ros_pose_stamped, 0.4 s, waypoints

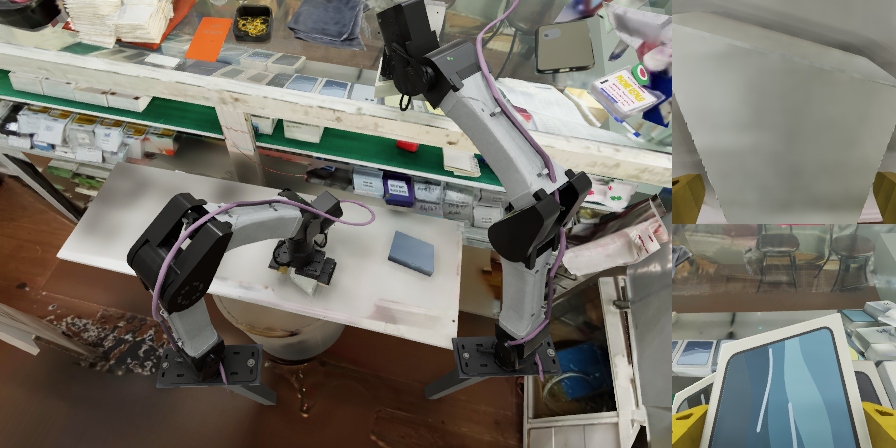R 485 -126 378, 85 -24 -47, -27 -96 0, 67. L 192 117 31, -9 3 -100, -33 -94 0, 86. Camera -141 41 849, 50 0 -87, -3 -100 -1
right_pose: {position: {x: 0.4854, y: -0.1262, z: 0.3783}, orientation: {x: 0.850, y: -0.114, z: 0.509, w: 0.070}}
right_gripper: {position: 0.0665}
left_pose: {position: {x: 0.1924, y: 0.1169, z: 0.0306}, orientation: {x: -0.985, y: 0.167, z: 0.047, w: 0.009}}
left_gripper: {position: 0.0863}

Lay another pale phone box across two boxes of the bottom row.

right_pose: {position: {x: 0.4810, y: -0.1214, z: 0.3565}, orientation: {x: 0.870, y: -0.092, z: 0.479, w: 0.072}}
right_gripper: {position: 0.0900}
left_pose: {position: {x: 0.1953, y: 0.1148, z: 0.0254}, orientation: {x: -0.986, y: 0.164, z: 0.040, w: 0.005}}
left_gripper: {position: 0.0444}
